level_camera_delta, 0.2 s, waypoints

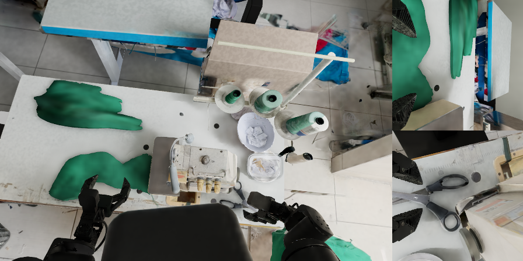R 293 1064 9, -31 94 14, 43 1 90, 47. L -232 962 120, 9 58 81, 100 -2 -10, 95. Camera 1080, 7 95 29, 100 -8 0

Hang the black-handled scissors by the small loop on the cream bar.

R500504500500500500484
